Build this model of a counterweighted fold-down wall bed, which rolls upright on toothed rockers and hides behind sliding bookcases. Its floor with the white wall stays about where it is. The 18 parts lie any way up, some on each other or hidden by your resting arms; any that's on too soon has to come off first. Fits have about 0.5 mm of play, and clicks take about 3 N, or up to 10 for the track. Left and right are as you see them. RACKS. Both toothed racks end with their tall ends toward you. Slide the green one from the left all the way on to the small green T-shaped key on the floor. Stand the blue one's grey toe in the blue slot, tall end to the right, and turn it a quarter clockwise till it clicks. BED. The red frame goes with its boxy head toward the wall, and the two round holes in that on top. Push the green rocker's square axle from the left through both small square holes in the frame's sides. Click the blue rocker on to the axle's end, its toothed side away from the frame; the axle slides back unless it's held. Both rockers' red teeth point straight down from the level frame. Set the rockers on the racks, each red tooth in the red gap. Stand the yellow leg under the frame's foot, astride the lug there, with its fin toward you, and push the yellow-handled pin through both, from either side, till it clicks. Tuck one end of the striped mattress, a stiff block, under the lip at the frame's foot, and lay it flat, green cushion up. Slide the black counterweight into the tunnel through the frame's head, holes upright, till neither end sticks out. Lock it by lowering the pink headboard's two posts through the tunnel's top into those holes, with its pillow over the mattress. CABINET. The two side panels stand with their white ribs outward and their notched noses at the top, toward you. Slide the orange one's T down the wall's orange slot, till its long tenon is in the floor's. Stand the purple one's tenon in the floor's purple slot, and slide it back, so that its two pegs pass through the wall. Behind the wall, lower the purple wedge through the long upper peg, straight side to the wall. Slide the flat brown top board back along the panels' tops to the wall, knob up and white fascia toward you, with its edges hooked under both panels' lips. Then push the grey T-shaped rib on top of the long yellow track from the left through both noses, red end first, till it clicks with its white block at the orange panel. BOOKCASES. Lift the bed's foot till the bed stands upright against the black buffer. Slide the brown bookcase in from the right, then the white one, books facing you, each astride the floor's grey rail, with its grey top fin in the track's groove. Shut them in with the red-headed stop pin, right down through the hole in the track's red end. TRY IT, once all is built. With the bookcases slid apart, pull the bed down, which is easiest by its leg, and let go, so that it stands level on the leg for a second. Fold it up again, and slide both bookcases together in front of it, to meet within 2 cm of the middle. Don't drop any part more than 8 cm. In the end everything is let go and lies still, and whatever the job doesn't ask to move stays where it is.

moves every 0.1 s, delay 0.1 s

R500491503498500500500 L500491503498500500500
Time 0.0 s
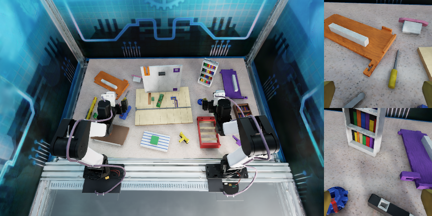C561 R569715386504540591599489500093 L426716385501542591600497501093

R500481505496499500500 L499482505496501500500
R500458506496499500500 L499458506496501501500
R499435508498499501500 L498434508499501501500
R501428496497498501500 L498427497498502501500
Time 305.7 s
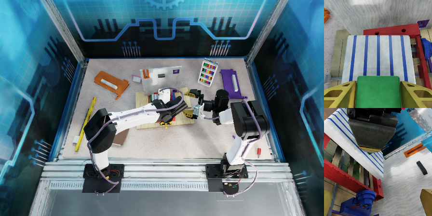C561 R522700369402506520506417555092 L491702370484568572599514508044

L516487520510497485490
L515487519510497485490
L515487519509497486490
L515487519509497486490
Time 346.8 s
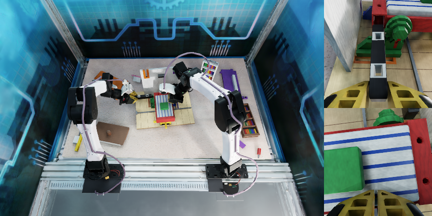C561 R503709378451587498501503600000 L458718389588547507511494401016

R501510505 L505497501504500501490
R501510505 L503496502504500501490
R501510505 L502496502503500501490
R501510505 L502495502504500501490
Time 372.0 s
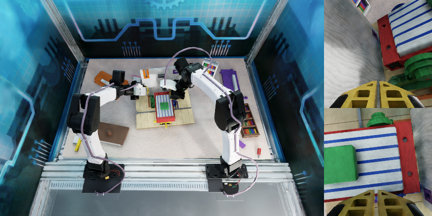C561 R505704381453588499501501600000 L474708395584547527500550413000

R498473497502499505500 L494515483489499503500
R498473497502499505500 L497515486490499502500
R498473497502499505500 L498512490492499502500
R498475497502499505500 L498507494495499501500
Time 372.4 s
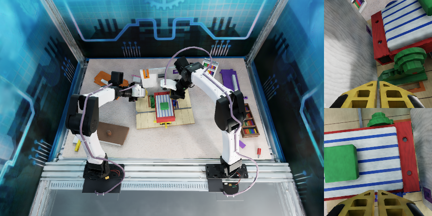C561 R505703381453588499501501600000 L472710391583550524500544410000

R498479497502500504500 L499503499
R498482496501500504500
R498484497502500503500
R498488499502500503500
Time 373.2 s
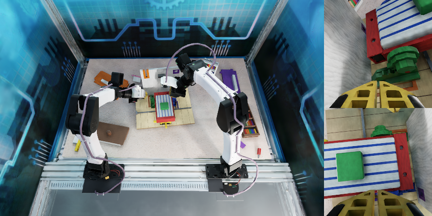C561 R505697380449586500500500600000 L472711390583551523500541409000

R500503501
R500503501
R500503501
R501504501
R501504500
R501504500
R500503500
R500503500
R510498500499504499500 L495495494500501500540
R520493500498508499500 L490490487500502500540
R544479497498516500500 L485484481499502500540
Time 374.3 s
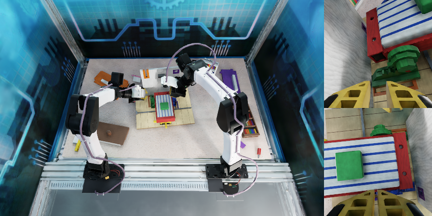C561 R506697380449586501501500600000 L471711390582552523500541409026

R563465493498523500500 L484479476499502500540
R573455487500527501500 L484480474497500501540
R574455481500528501500 L484485473493499501527
R572465469498529501500 L481493481488494503511
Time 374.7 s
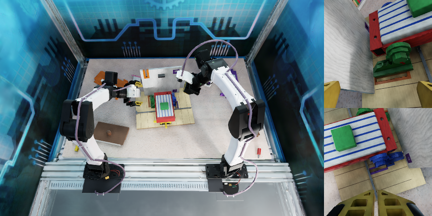C561 R525686380449585514524499597000 L466705387581553526502542409085

R572473461496531500500 L477498490483490506500
R569480454495532501500 L476505501479484509500
R565482451496533501500 L475506512477480511500
R559489444497534501500 L472510517475476513500
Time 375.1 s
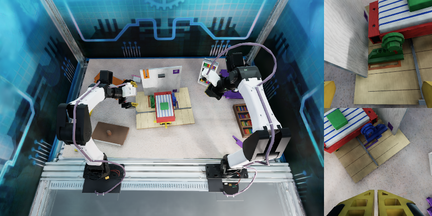C561 R549675369454583531554499584000 L459703386575560527510530405092

R554494440496536501500 L468519518471473514500
R545501439496535502500 L465526513470471515500
R538506442497534502500 L464528509470471515500
R526510456497526501500 L466524505473472514500
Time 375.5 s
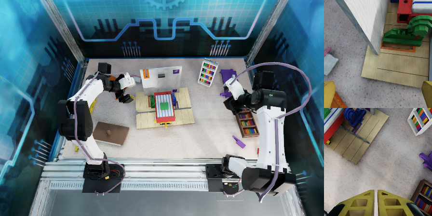C561 R567671350466581548581499559000 L450705393559575531532514406092

R517511469496518501500 L467520504476474514500
R509509485496510500500 L465518503477473514500
R506509493495506500500 L462517502477472515500
R503507497496504500500 L458516501477469517500
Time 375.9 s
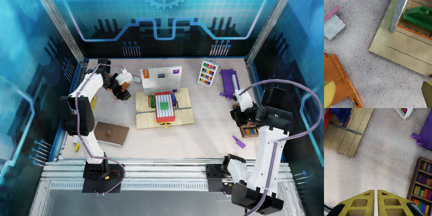C561 R571671340474580554590499544000 L441707397541587529554503416092

R504506498496503500500 L455516498477467518500
R504506498497503499500 L450514497477463521500
R504506499497503499500 L446512497477460523500
R503505499497502499500 L474511520487463516500
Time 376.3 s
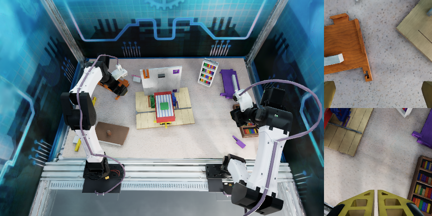C561 R572672340474580553590500543000 L429708401518595524578501437092

R502503500 L503512540496468509500
L532514550503476500500
L553515553507483495500
L559514547509487492500
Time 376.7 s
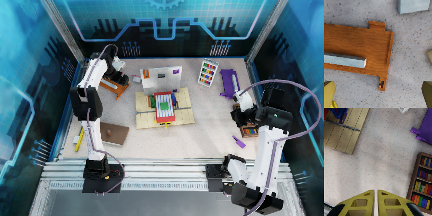C561 R572673340476582553591500541000 L429709414504596527593506463092

L557511547511489490500
L543510538509492492500
L532509530507495495500
L519509519504498497500
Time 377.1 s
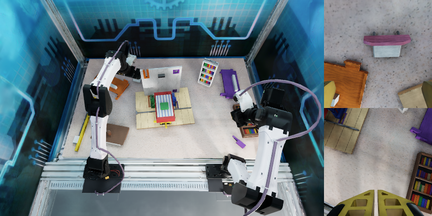C561 R573673340476582553591500541000 L445711426509593536596502472092

L512509511
L508509508
L507509507
L507509507
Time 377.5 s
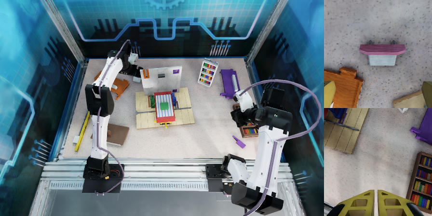C561 R573673340476582553591500541000 L447710428510592538597500475092

L507510507
L507509506
L506507503
L503502502
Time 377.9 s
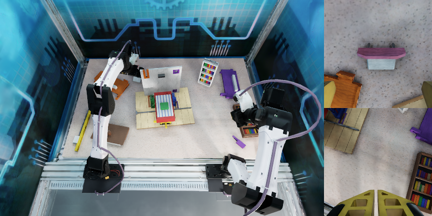C561 R573673340476582553591500541000 L449713430510592538597500474092

L501498501
L499498501
hold
hold
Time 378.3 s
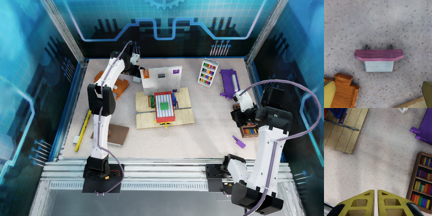C561 R573673340476582553591500541000 L449713430510592539596500473092

hold
L497501502500491496489
L495502504501482491489
L493505506501472486477
L491508505500466482483
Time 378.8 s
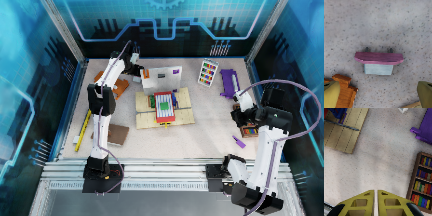C561 R573673340476582553591500541000 L450714431511591540598497482078

L489502506501459477469
L487495510504453473477
L486488510505451471468
L487479511507451470479
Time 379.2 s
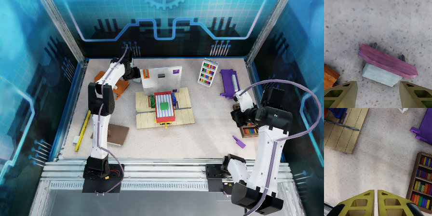C561 R573673340476582553591500541000 L447725431511591540596480521038

L489472512509453470487
L490471511509455469500
L490474509508456469500
L489477507507457469500
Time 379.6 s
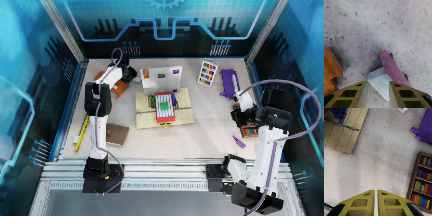C561 R573673340476582553591500541000 L444726432512587547569458559020

L491485512506461471500
L493491517506466473500
L497494520506478482500
L500504519505488490500
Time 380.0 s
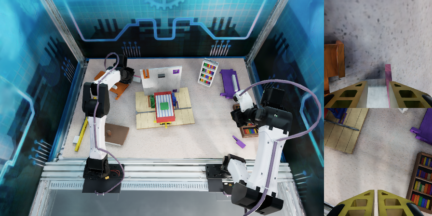C561 R573673340476582553591500541000 L443726435514582555531443576020

L500512514502495495500
L500516512500498497500
L499510507
L499502505
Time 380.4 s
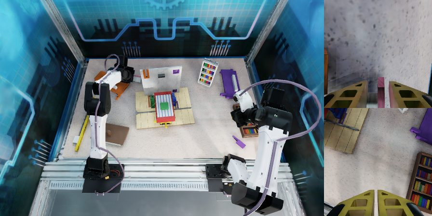C561 R573673340476582553591500541000 L443730439515580558523440577020

L499498503
L499498502
L499499502
L499499502
L499499502
L498500501
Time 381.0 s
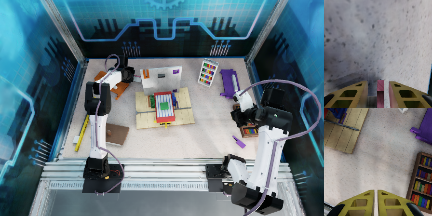C561 R573673340476582553591500541000 L444730439515580558522440577020

L498500501
L498500501
L498501500
hold
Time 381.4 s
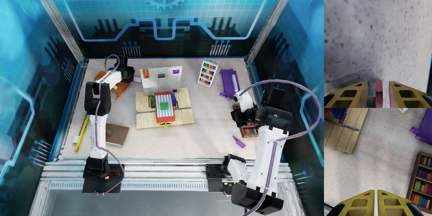C561 R573673340476582553591500541000 L444730440516579559522439576020

hold
hold
hold
L500501500500500500479
L500501500500500500479
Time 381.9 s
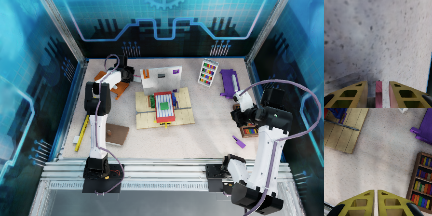C561 R573673340476582553591500541000 L443730440516579559522439576013

L499501499500500500494
L500501499500500500494
L500501499500500500494
hold
L500502499
L500502498
L499502498
L499502498
L500502498
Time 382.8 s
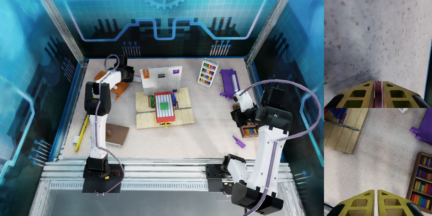C561 R573673340476582553591500541000 L443729440516579559521438576006

L500501498
L500501498
hold
hold
L500501498
